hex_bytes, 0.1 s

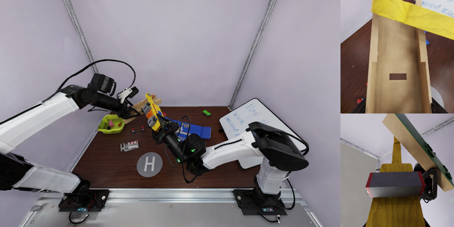R -62 324 362, -60 -38 71, -59 80 -7, 44. L -180 356 465, 65 65 41, 55 -2 -84, 65. Camera 651, 0 63 78, 100 1 0

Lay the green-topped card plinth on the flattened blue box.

7FB7FE8017FB7FD805FFF80C81D7E98147FE80C7B4
